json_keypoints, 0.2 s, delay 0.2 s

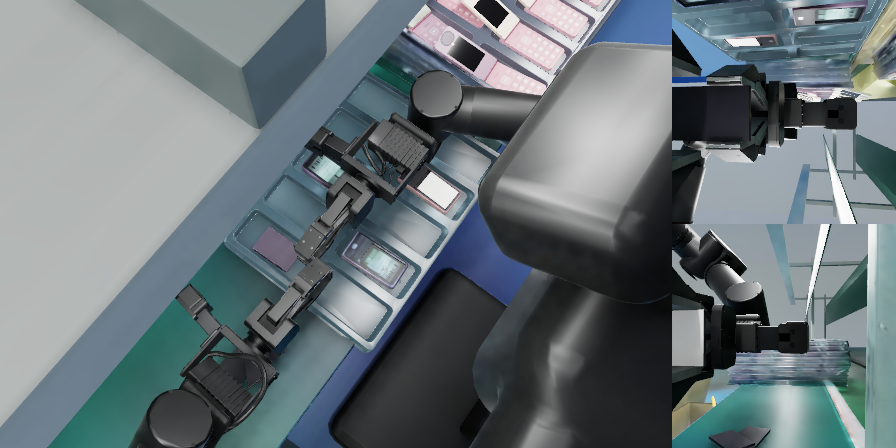R 300 70 171, 2 100 0, 0 0 -100, 41. L 267 86 172, -6 -100 -1, 1 -1 100, 57. Camera 146 206 944, 18 -24 -95, -80 -60 0
{"right": {"points": [297.0, -50.2, 170.9, 299.6, 69.7, 201.8, 299.7, 69.8, 140.5]}, "left": {"points": [273.7, 205.6, 172.9, 266.9, 85.4, 210.1, 266.5, 86.2, 133.3]}}

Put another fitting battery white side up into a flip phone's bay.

{"right": {"points": [305.4, -70.7, 183.2, 310.1, 52.4, 186.0, 310.9, 41.0, 131.5]}, "left": {"points": [278.4, 248.7, 176.5, 267.4, 126.2, 204.4, 269.6, 133.1, 126.8]}}
